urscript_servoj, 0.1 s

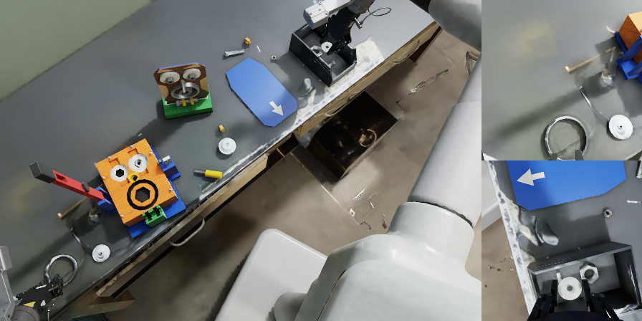R joints 28 95 -54 -61 32 -5 69, 293 -627 104, 17 20 -96, 81 -58 2, 31. L joints -64 46 76 -71 -49 43 -31, 575 225 68, 35 -35 -87, -71 -71 0, 24. Camera 193 22 965, 16 -28 -95, -87 -49 0
servoj([0.4886, 1.6576, -0.9446, -1.0690, 0.5636, -0.0909, 1.2046]) # right
rq_move(143) # right
servoj([-1.1147, 0.8017, 1.3305, -1.2311, -0.8470, 0.7577, -0.5415]) # left
rq_move(168) # left

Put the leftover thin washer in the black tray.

servoj([0.4686, 1.6378, -0.9726, -0.9885, 0.5765, -0.1676, 1.2132]) # right
rq_move(255) # right
rq_move(171) # left
